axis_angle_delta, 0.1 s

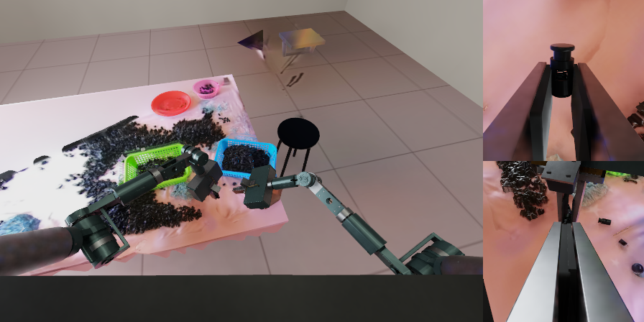R 503 16 181, 20 76 -62, 97 -25 0, 0. L 534 115 81, -10 -23 -97, -86 51 -4, 10. Base. Camera 109 1 911, 59 0 -80, 0 -100 0

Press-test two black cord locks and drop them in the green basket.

right position: 1.3 3.4 -1.1
left position: 0.1 0.5 2.2; rotation: -0.74 0.41 0.53 13.3; gripper: 0.3
base: 0.0 0.0 0.0
